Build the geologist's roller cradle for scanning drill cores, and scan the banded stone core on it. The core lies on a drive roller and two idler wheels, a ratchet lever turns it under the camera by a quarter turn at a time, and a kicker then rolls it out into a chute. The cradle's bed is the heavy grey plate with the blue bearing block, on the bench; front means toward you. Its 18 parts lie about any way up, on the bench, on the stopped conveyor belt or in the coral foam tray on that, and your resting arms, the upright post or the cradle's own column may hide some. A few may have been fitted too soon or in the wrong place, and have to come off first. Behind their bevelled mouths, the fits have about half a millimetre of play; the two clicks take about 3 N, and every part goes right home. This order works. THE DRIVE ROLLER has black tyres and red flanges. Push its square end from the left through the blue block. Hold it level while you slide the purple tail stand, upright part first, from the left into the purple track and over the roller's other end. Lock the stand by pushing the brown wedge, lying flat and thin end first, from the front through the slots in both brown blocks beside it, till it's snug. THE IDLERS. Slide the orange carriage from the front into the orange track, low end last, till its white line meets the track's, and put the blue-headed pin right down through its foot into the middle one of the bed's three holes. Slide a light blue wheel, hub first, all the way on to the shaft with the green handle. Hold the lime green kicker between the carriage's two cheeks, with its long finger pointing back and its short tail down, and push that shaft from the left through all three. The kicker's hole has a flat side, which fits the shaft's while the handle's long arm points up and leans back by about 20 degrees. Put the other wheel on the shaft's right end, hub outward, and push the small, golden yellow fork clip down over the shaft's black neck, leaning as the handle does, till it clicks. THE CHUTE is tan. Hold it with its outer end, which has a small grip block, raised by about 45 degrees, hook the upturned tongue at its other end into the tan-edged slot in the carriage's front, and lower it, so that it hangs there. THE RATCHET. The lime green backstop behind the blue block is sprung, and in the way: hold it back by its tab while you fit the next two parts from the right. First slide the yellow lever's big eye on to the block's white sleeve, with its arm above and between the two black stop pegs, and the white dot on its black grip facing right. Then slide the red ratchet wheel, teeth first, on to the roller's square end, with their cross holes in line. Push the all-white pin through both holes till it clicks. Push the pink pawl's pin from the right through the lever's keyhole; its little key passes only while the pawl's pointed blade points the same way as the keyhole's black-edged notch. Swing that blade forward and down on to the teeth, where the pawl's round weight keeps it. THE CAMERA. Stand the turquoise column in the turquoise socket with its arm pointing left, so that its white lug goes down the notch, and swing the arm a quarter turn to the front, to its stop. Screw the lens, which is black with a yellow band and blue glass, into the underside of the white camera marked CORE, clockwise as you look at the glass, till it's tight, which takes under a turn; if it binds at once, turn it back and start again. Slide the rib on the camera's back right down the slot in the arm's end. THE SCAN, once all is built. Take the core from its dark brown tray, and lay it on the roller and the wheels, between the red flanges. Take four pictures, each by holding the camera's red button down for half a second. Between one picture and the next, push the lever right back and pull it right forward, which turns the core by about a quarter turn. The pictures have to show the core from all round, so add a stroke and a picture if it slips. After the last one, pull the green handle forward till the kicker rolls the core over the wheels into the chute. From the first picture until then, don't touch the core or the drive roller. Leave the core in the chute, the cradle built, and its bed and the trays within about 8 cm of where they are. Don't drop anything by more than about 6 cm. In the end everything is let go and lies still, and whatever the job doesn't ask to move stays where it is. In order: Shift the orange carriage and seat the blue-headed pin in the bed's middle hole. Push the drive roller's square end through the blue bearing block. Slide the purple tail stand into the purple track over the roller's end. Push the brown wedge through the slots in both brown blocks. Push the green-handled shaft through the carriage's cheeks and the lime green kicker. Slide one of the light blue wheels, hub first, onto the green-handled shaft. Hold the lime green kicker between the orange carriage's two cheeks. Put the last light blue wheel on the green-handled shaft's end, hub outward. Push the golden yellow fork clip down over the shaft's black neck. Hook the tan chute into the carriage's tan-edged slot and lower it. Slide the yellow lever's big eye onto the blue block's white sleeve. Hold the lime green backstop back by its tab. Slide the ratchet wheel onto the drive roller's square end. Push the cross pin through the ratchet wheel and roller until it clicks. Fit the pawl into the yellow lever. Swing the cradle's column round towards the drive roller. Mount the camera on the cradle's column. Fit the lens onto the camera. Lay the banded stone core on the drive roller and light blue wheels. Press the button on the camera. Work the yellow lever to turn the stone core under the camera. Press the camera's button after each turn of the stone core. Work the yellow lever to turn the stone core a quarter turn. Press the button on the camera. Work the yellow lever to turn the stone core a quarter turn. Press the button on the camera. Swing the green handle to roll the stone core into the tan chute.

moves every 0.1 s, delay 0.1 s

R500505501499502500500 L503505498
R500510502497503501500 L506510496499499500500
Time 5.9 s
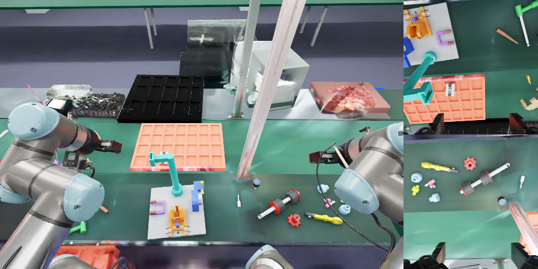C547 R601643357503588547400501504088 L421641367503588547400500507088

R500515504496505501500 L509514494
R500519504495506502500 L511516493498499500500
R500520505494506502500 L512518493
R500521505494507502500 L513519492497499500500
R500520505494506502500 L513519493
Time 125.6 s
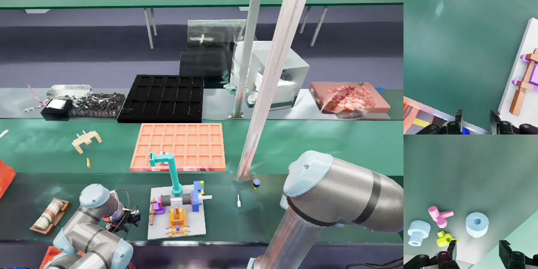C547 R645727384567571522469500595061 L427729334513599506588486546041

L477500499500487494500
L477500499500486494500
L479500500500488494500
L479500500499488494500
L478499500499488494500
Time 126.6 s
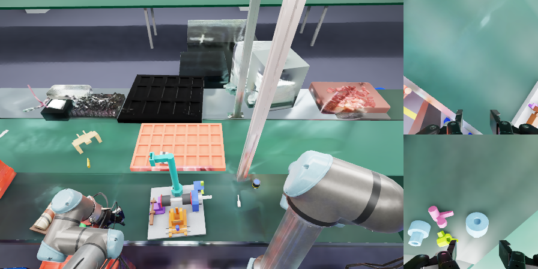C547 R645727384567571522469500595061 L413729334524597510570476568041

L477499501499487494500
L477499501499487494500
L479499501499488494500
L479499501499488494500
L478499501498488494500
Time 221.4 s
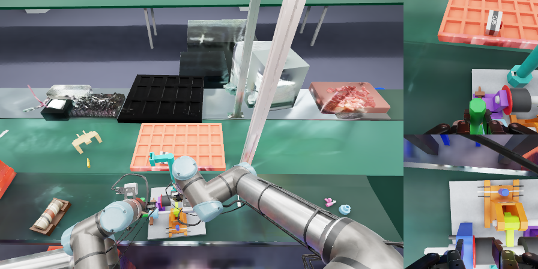C547 R490711354500599514400501493043 L441710350497587550599498510020

R525502500 L502500500
R526502500502502500500 L502500500
R526502500 L502500500
R526502499502502499500 L502500500
R525502499 L502500500
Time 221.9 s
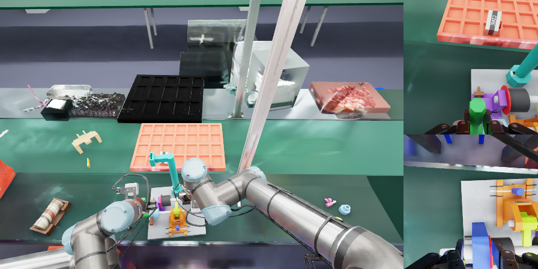C547 R497712354500599516400501494043 L442710350497587550599498510020

R525502499 L502500500
R525502499502501499500 L502500500
R525502499 L502500500
R525502499 L502500500
R525502499502501500500 L502500500
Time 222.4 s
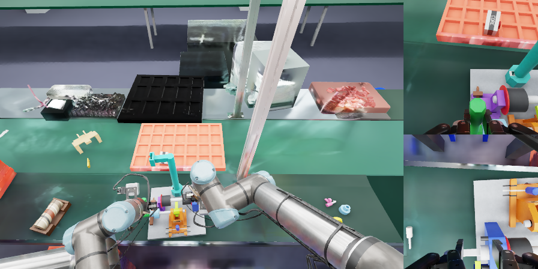C547 R504712354501598518400502495043 L442710350497587550599498510020

R526502499 L502500500
R526503499502502500500 L502500500
R525503499
R525503499502502499500 L502500500
R525502499
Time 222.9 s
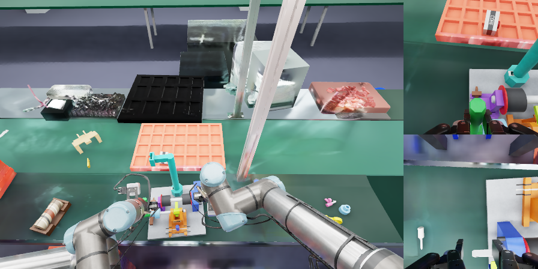C547 R512713355501598520400502497043 L443710350497587550599498510020

R525502499 L502500501
R525502499502501499500 L502500501
R525502499 L502500501
R526502499
R526502499502501500500 L502500500
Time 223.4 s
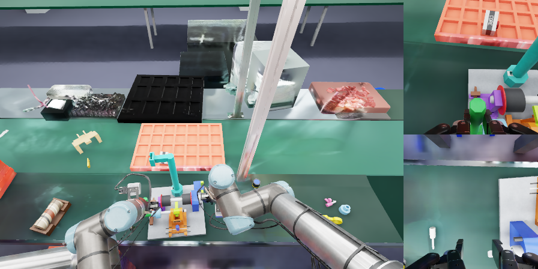C547 R520713355502598522400503498043 L444710350497587550599498510020

R525502499
R524502499502501500500 L502500500
R524502499
R525502499502502499500 L502500500
R525503499
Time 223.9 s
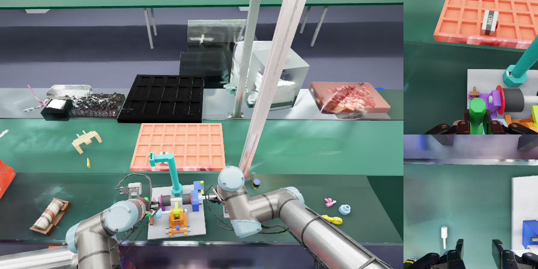C547 R526713355503597523400503499043 L444710350497587550599498510020

R525503499 L502500500
R526503499502501499500
R526502499 L502500500
R525502499502501500500
R524502499 L502500500
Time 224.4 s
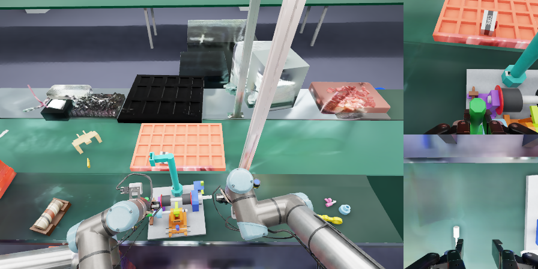C547 R535714355504597525400504500043 L445710350497587550599498510020

R524502499502502500500
R525502499 L502500500
R525503499
R525503499502501500500 L502500501
R525503499
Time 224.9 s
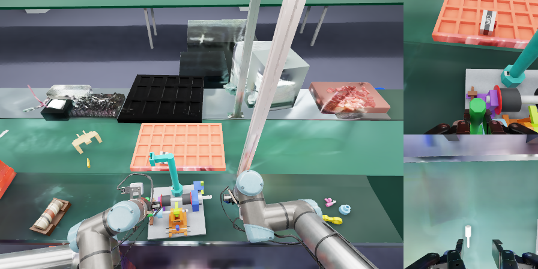C547 R542714355504596527400504502043 L446710350497587550599498510020

R525502499502501500500 L502500501
R524502498
R524502498502501499500 L502500500
R524502498
R525502499502502499500 L502500500
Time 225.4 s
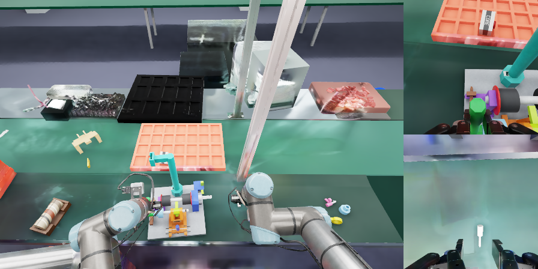C547 R548715355504596529400504502043 L446710350497587550599498510020

R525503499
R525503499 L502500500
R525503499502501500500
R525502499 L502500500
R524502499502501500500
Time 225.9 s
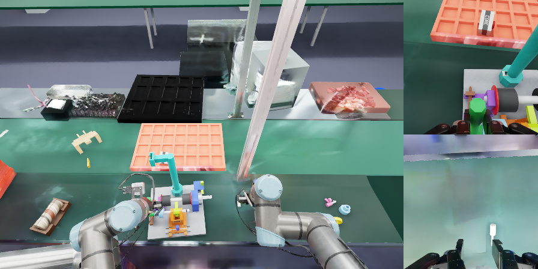C547 R557715356505595531400504504043 L447710350497587550599498510020

R524502499 L502500500
R524502499502501500500
R525503498 L502500500
R525503498502502500500
R525503498 L502500501
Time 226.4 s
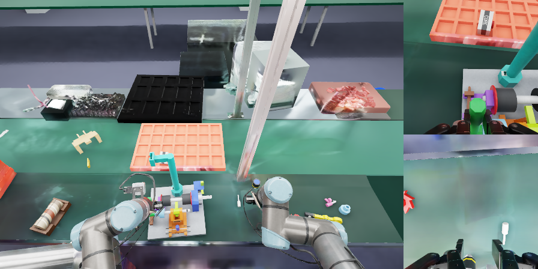C547 R564716356505594533400504505043 L448710350497587550599498510020

R525502499
R525502499502501500500 L502500501
R524502499
R524502499502501500500 L501500500
R524503499 L501500500
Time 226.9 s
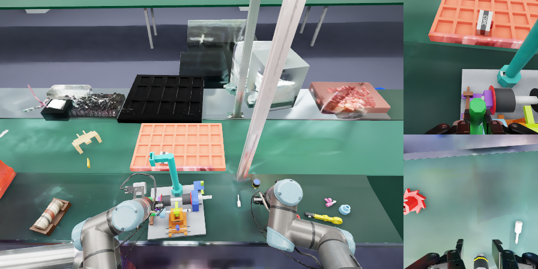C547 R571716356506594535400504506043 L448710351497587550599498510020

R524503499502501500500 L502500500
R525503499
R525502499502502499500 L502500500
R525502498
R525502498 L502500500
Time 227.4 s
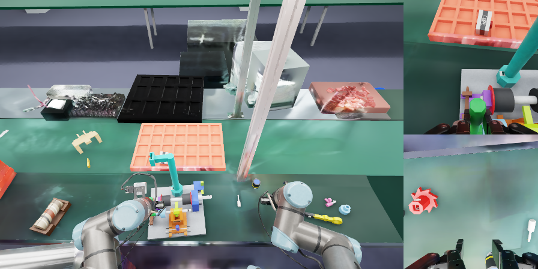C547 R579716356507593536400504508043 L449710351497587550599498510020

R524502498501501500500
R524503499502501500500 L502500500
R524503499 L502500500
R524503499 L502500500
R524502499502501500500 L502500500
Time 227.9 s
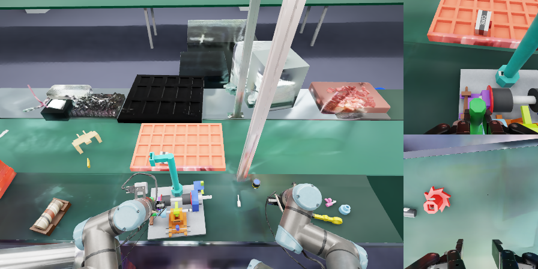C547 R586717356507592538400504509043 L450710351497587550599498510020

R525502499 L502500500
R525502499502502500500
R525502499 L502500500
R524502499
R524503498502501500500 L502500500
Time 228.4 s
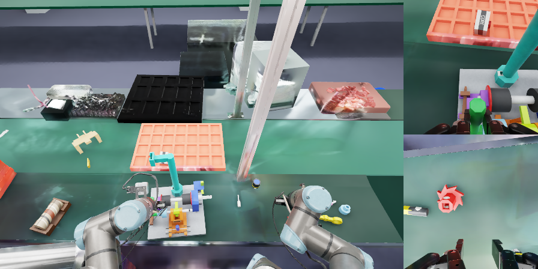C547 R593717356508591540401504510043 L450710351497587550599498510020

R524503498 L502500501
R524503498 L502500501
R524503499502501500500 L502500501
R524503499 L502500500
R524503499502502500500
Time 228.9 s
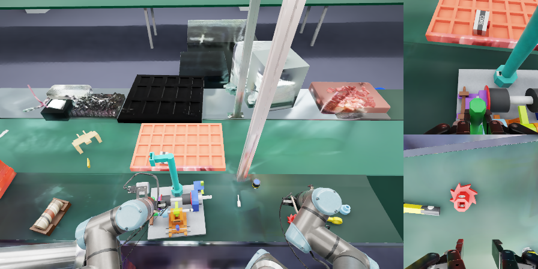C547 R601718356508591541401504511043 L451710351497587550599498510020

R525503499 L502500500
R524503499
R524503499502501500500 L502500500
R524503499
R524502499 L502500500
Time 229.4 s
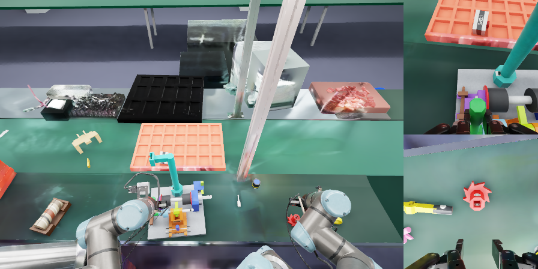C547 R608718357509590543401504513043 L452710351497587550599498510020

R524502499502501500500
R525502499 L502500500
R525502499502502500500
R526502499
R524502499502501500500 L501500500
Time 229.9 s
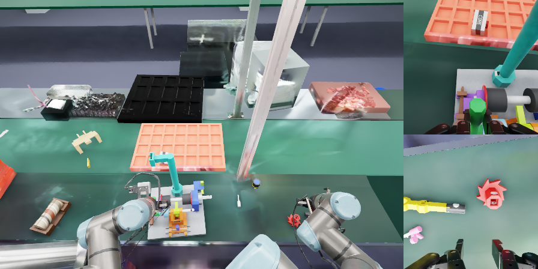C547 R615719356509589544401504514043 L452710351497587550599498510020

R525502499 L501500500
R524501499502501500500 L501500500
R525501499 L502500500
R525501500502501500500
R525502500 L502500501
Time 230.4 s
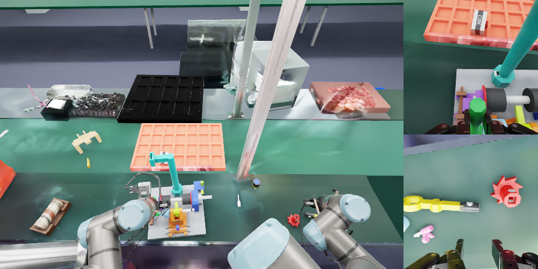C547 R622719357510588546401503515043 L453710351497587550599498510020

R525502500502501500500
R526502499502501500500
R525502499 L501500500
R525502499502502500500
R525502499 L501500500
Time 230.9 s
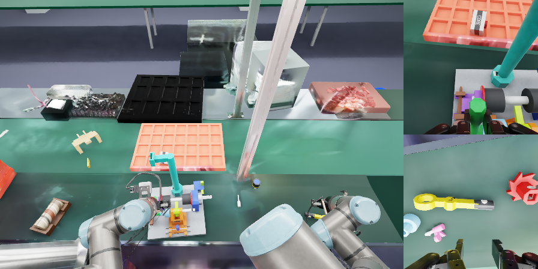C547 R629720357510587548401503516043 L453710351497587550599498510020

R525501499502502500500
R525501499
R525501499502501500500
R525502500 L501500500
R525502500503501500500
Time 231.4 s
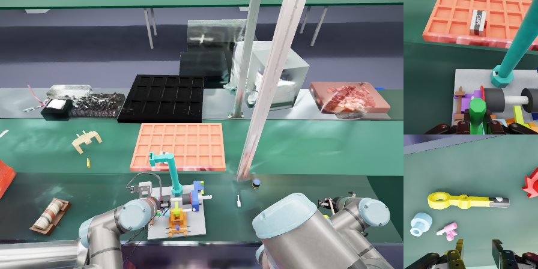C547 R637720357511586549402503517043 L453710351497587550599498510020

R524502500
R524502499 L501500500
R525502499502501500500
R525502499
R525502499502501500500 L501500500
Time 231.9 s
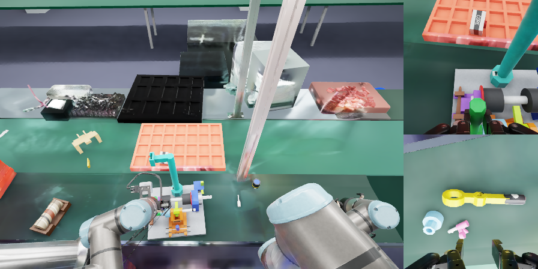C547 R644720357511585551402502518043 L454710351497587550599498510020

R525502499
R525502499502501500500
R525502499 L501500500
R525502499502501500500
R523502499
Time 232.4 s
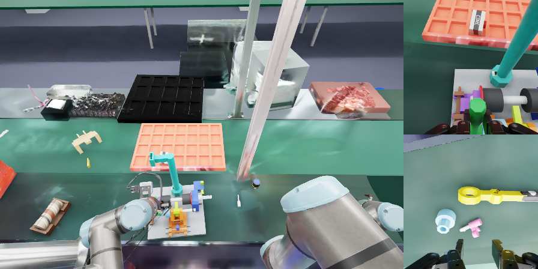C547 R652721357512584553402502519043 L454710351497587550599498510020

R522501499502501500500
R520501500
R518501500 L501500500
R516501500502501501500
R515501500
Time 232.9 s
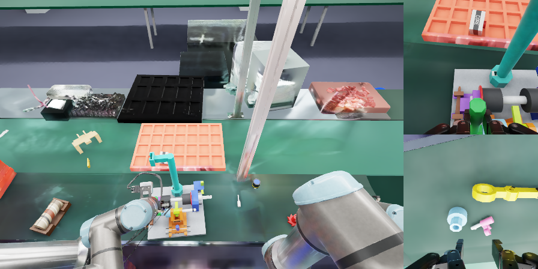C547 R657721357512583554402501520043 L454710351497587550599498510020

R513501499
R512501499
R511502499
R509502499
R509502500
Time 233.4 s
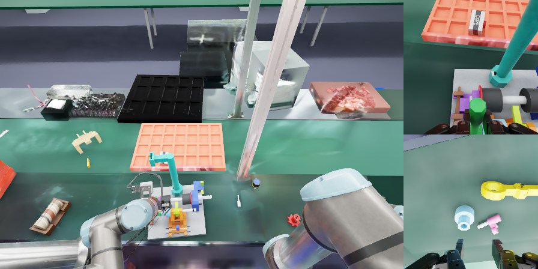C547 R661721357512583555402501520043 L454710351497587550599498510020

R508501500501501500500
R507501500
R507501500
R506501499
R505501499
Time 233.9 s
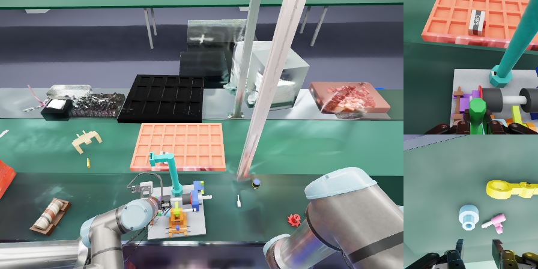C547 R663721357512582555402501521043 L454710351497587550599498510020

R505501499
R505501500
R505501500
R505501500
R505501500
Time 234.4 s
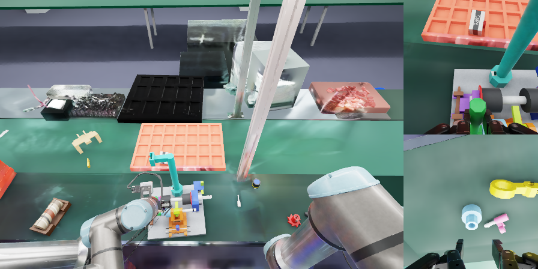C547 R664722357512582555402500521043 L454710351497587550599498510020

R504500499
R504500499
R504501499
R504501500
R503501500
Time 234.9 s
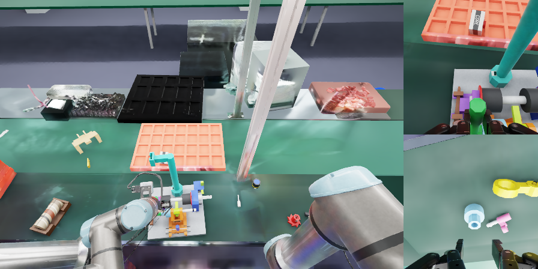C547 R666721357513582555402501521043 L454710351497587550599498510020

R502501500
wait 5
R500506500501500500500
R500511500
R500513500
R499516499
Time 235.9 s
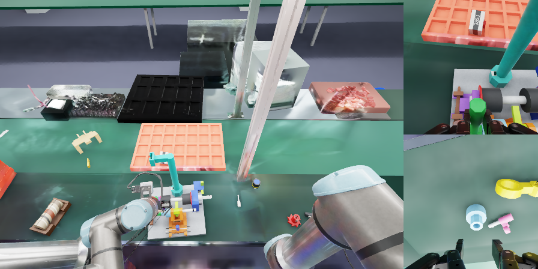C547 R666723357512582556402500521043 L454710351497587550599498510020

R499517499
R499517499501500500500
R499514500
R499513500
R499512501
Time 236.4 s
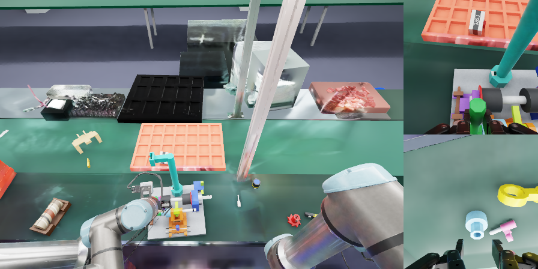C547 R666728357512582556402500521043 L454710351497587550599498510020

R499512501
R499511501
R499511501
R499510502
R499509503501499500500
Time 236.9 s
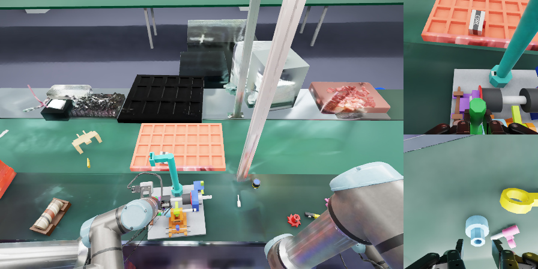C547 R667731357512581557402500521043 L454710351497587550599498510020

R499508503
R499507504
R499506503
R500506503
R499505503
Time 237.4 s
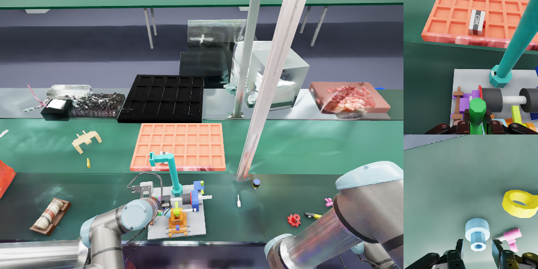C547 R667733358512581557402500521043 L454710351497587550599498510020

R499504504
R500504504
R500503504
R500503503
R500503503
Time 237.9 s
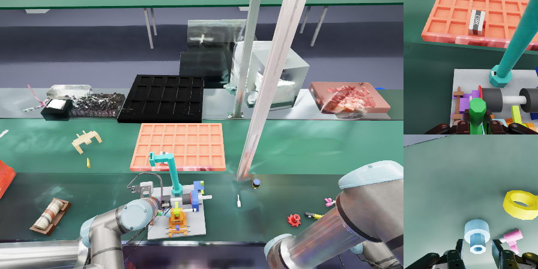C547 R667735359512581557402500521043 L454710351497587550599498510020

R500503502
R500503503
R500502502
R500502503
R500502503
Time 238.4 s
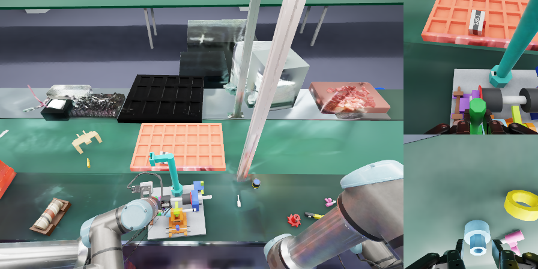C547 R667736360512581557402500521043 L454710351497587550599498510020

R500503503
R500502502
R500502502
R500501501500500500460
R500500501500500500460
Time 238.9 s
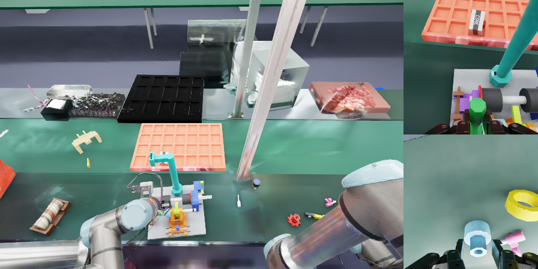C547 R667736360512581557402500521043 L454710351497587550599498510020

R499500501500500500460
hold
R499500501500500500472
R499500500500500500478
R500500500500500500478
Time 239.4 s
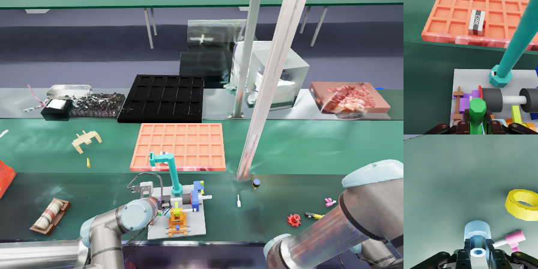C547 R667736360512581557402500521023 L454710351497587550599498510020

R500500500500500500478
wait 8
R498494500
R497488500
R496483500500501501490
R495479500
R496482500
R491484500500501503490
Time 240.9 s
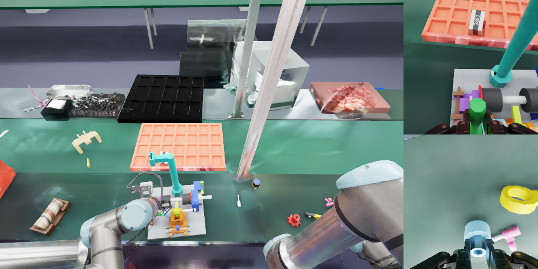C547 R666732360512581557402499521023 L454710351497587550599498510020

R487487501500501504490
R482489501501501506490
R479490501501501507490
R477491501501501507490
R476491501501501507490
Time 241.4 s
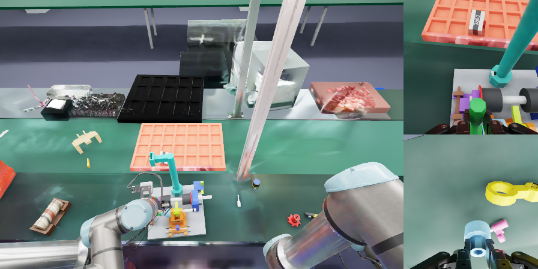C547 R661729360508582557403494522023 L454710351497587550599498510020

R476491501501501507490
R480493501501501506490
R479493501500502506490
R479494501500502507490
R477494501500502507490
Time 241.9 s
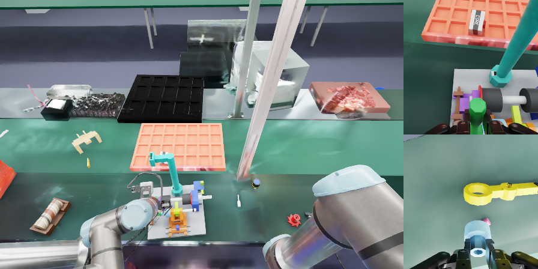C547 R654727360503582558404486524023 L454710351497587550599498510020

R476493501500502507490
R476493501501501508490
R475493501501501508490
R475493501501501508490
R477494501500501507490
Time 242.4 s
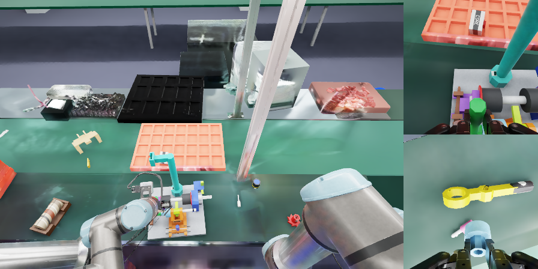C547 R648725360497582558405479525023 L454710351497587550599498510020

R477494501500502507490
R476495501500502507490
R476495501500502507490
R475495500500502508490
R475495500500501508490
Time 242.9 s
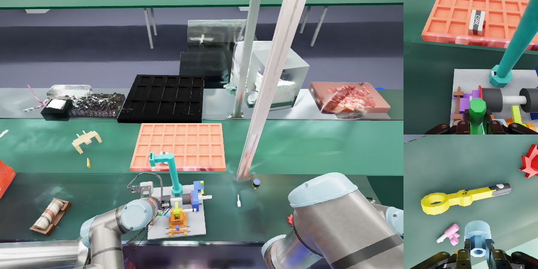C547 R641723360493581557408472527023 L454710351497587550599498510020

R474495500499501508490
R474495500499501508490
R476496500499501507490
R476496500499501507490
R476497500499502507490
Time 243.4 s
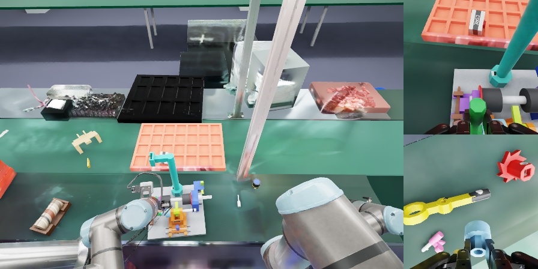C547 R633722360486581557411465529023 L454710351497587550599498510020

R475497500499502507490
R475497500499502508490
R475497500499501508490
R475497500499501508490
R474497500499501508490
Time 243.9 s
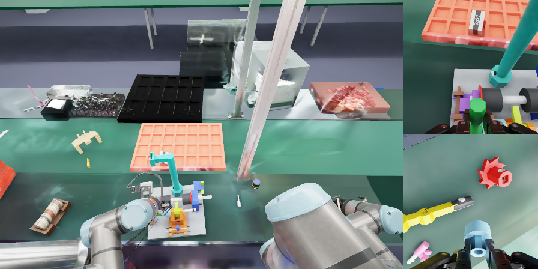C547 R626721359481581556414459530023 L454710351497587550599498510020

R476497501499501507490
R476497500499501507490
R476497500499501507490
R475498500499501507490
R475498500499502508490
